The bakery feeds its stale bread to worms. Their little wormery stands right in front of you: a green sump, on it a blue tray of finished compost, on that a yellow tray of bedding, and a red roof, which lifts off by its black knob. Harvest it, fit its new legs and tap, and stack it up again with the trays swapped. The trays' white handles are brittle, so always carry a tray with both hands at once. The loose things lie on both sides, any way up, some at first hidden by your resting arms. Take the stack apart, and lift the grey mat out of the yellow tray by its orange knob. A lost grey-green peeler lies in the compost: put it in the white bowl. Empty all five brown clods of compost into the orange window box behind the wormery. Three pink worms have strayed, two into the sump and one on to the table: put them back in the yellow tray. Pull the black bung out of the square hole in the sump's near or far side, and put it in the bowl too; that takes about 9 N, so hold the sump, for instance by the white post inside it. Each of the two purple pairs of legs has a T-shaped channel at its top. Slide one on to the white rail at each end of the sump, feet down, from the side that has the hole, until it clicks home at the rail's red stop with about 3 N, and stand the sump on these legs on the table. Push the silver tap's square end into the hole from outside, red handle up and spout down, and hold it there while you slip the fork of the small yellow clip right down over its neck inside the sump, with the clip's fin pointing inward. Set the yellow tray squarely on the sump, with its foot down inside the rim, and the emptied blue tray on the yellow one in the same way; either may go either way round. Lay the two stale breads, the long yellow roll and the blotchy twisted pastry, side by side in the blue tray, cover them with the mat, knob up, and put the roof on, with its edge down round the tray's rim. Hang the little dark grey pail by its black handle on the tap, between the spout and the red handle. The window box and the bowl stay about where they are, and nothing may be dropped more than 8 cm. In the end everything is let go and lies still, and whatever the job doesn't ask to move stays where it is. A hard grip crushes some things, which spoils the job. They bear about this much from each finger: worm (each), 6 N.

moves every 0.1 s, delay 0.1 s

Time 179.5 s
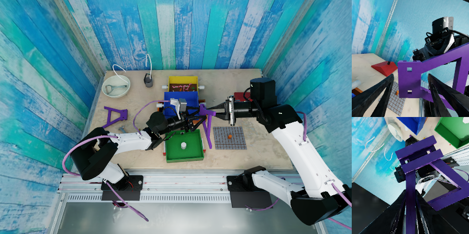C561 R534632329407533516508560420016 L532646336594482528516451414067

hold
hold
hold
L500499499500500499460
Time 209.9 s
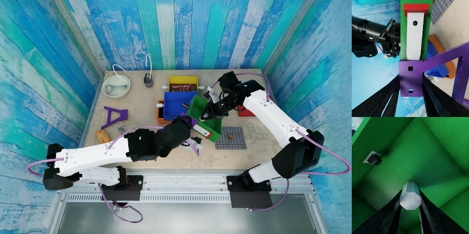C561 R535663340440580497575558531026 L516642325547547575455585474039

R502502502 L497503500
R502502502 L497503500
R502502502 L497503500
R502502502 L497503500
R502502502 L497503500
R502501502 L498503500
R503501501 L498503500
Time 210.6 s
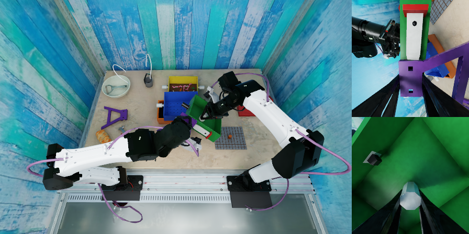C561 R534663340440580497576557531026 L515642325547548574454585474039

R502501501 L499502500
R502501500
hold
hold
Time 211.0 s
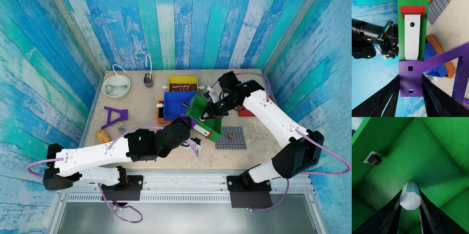C561 R535663340441581498576557531026 L515643325546549574453584474039

hold
L499500501
L499501500501500501490
L499501500
L499501500
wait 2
L500498501
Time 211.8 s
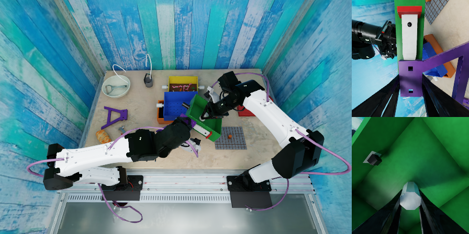C561 R535663341441581498577556531026 L515644325546549574452584474039

L500497501
L500497501
L500497500
L500498500
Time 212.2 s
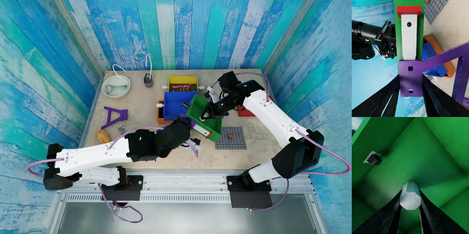C561 R535663341441581498577556531026 L515644325546549574452584475039

L500498501
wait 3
L502500502
L504501504
L505501503
L506502503
L507502502
L509503501500499498490
L511504500
L512505500
L511506500
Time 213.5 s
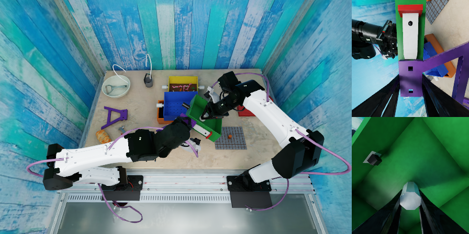C561 R535663340442581498577556531026 L515644325546548574452584475039

L510505500
L508503501
L508503501
L508503501
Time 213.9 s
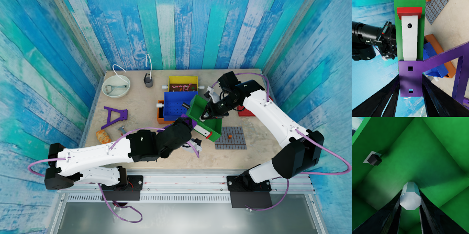C561 R535663340442581498577556531026 L516644325546548574452584475039

L507503501
L504501501
L502500502
hold
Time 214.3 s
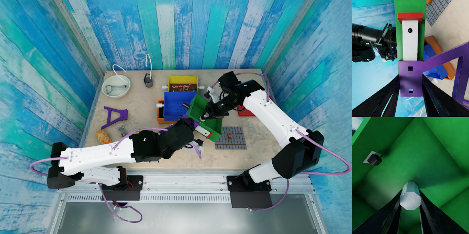C561 R535663341442581498577556531026 L518645325546549574453584474039

hold
R498499499 L503499499500500500509
R498499499 L505500496
R498499499 L506499494
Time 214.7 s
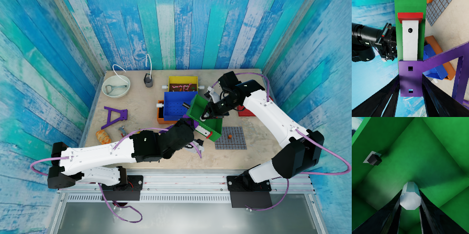C561 R536663341442582498577555531026 L518645325546548575453584474039

R498499499 L505499495
R498499499 L505498495499501500500
R498499499 L504498496
R498499499 L505499496
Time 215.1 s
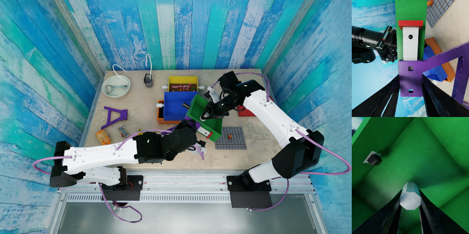C561 R535663341442581498577556532026 L520646323546548575454585474040

L506499496499502501500
L506500495
L506500496498502501500
L506500495
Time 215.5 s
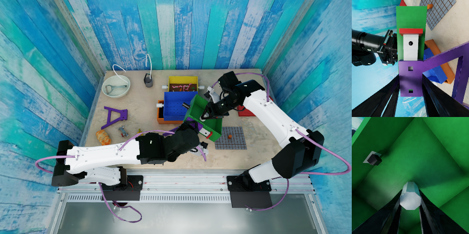C561 R535663340442581498576556532026 L522647322547548574454585474040

L506500495
L506501495498502501500
R499499500500501501490 L506501495
R499499501 L506502494498503501500
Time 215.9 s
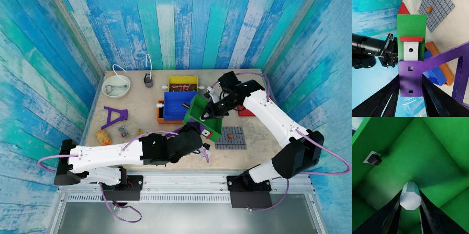C561 R535663340441581498576556532026 L524648321547549573454585473040

R499498501 L507502493498503501500
R498498501 L507503493498503501500
R498497502 L508503492498503501500
R498497502501501502490 L509504491497504501500
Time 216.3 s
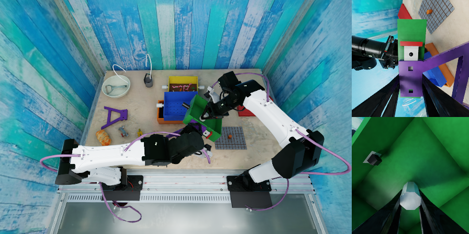C561 R535663340441581498576556531026 L526648320548549573454585474040

R498496502 L510505491497504501500
R497496503 L510505491497504501500
R497495503 L511506490497504501500
R497495503501501503490 L513506489496505501500
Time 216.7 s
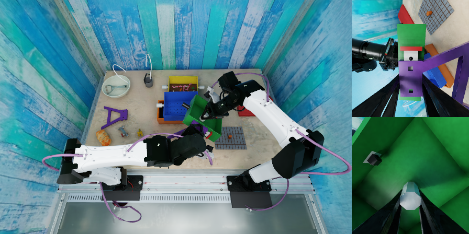C561 R535663340442581498577556532026 L527649320547548574454585474040

R496495503501501503490 L515507488496505501500
R496494503500502503490 L514506488496506501500
R495494502500502504490 L515506487495506500500
R496494503500502504490 L512506489496505501500
